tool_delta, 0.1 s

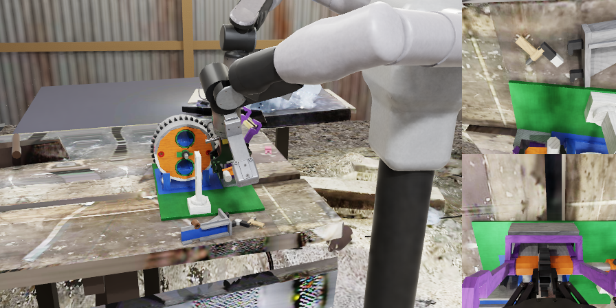R -4 435 1199, -10 99 -2, 20 0 -98, 15. L 2 454 1084, 6 86 51, -96 18 -20, 46. Camera 531, 0 36 93, 100 0 0

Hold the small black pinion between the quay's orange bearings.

R500500500500500500485 L498501504500499500454
